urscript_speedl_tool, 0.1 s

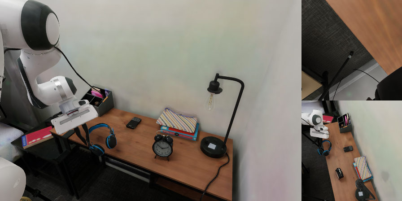R -314 581 589, 44 78 -45, 85 -19 49, 7. Camera 643, 0 51 86, 100 1 0

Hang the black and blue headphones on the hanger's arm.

speedl(in_tool([0.035, -0.103, -0.043, 0.20, 0.22, 0.39]), a=5)
rq_move(255)
